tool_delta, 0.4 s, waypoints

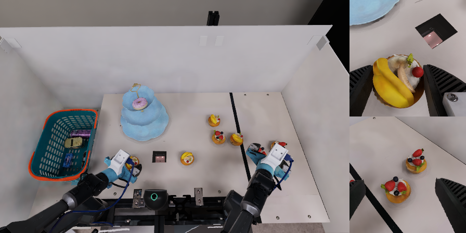R 403 772 283, 52 58 63, 77 0 -63, 93. L -192 878 282, 38 72 58, 83 1 -56, 61. Camera 935, 0 85 52, 100 -1 0

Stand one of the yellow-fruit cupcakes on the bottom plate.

R500500500500500500501 L566368521497496501473
